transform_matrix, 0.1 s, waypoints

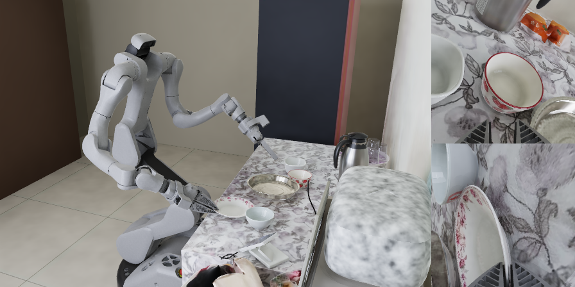R 337 -289 29, 67 52 -53, -42 -33 -85, 5. L 469 157 120, 74 -15 -66, 21 -87 44, 22. Base. Camera 914 -1663 865, -36 87 -34, 92 39 0
right matrix: 0.615 -0.423 0.666 0.337 -0.789 -0.327 0.521 -0.289 -0.003 -0.845 -0.534 0.029; gripper: 0.005
left matrix: 0.638 0.214 0.740 0.469 0.463 -0.874 -0.146 0.157 0.615 0.436 -0.657 0.120; gripper: 0.022
base: 0.000 0.000 0.000

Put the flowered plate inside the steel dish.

right matrix: 0.617 -0.416 0.668 0.332 -0.787 -0.327 0.523 -0.279 0.001 -0.849 -0.529 0.089; gripper: 0.000
left matrix: 0.640 0.209 0.740 0.469 0.464 -0.873 -0.154 0.156 0.613 0.441 -0.655 0.119; gripper: 0.024
base: -0.001 -0.001 0.000
